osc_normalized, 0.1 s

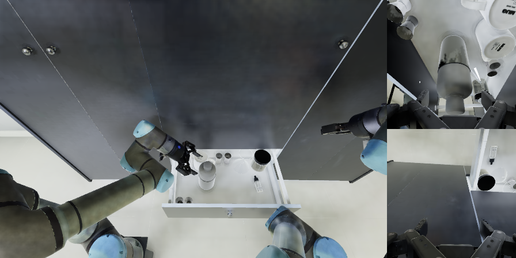R 374 -448 424, 48 -2 -88, -2 100 -4, 87. L 341 65 220, -11 -69 -72, 99 -16 0, 87. Camera -50 59 977, 62 3 -78, 1 -100 -3

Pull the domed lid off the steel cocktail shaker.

[0.000, 0.000, 0.000, 0.000, 0.000, 0.000, -0.99, -0.005, -0.023, -0.027, 0.000, 0.000, 0.000, -0.99]
